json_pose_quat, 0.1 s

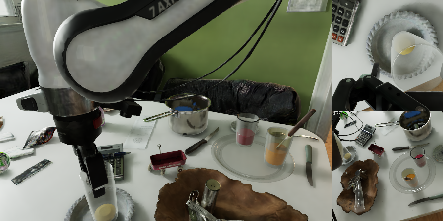R 591 470 111, 1 0 -100, -100 9 -1, 88. Camera 229 557 428, 71 -56 -43, -63 -78 -3
{"arm": {"position": [0.591, 0.470, 0.111], "rotation": [0.002, -0.675, 0.738, -0.003], "gripper": 0.088}}

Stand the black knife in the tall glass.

{"arm": {"position": [0.590, 0.468, 0.136], "rotation": [0.001, -0.676, 0.737, -0.003]}}
